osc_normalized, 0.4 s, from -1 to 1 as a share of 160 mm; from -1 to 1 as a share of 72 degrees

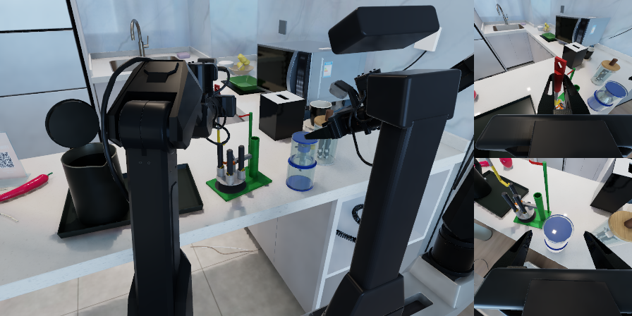R 335 -167 191, 79 38 -49, 43 -90 0, 96. L 437 82 277, 84 -52 -15, -52 -85 3, 16. Camera -278 333 533, 80 -34 -49, -39 -92 0

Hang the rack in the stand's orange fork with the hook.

[0.000, 0.000, 0.000, 0.000, 0.000, 0.000, -0.92, 0.268, -0.294, 0.003, 0.010, -0.003, 0.000, 1.00]
